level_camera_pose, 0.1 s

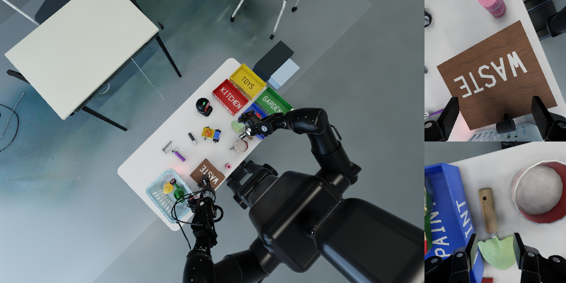R 228 949 147, 7 100 3, -83 8 -56, 48. L -17 875 -156, 5 96 28, 34 24 -91, 84. Camera 1047, 0 100 10, 100 0 0
R557737287507600503417508444048 L496719211505596528534524409084

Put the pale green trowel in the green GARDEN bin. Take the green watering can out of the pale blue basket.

R557741290511599509427514433049 L489716209503596526519525405085
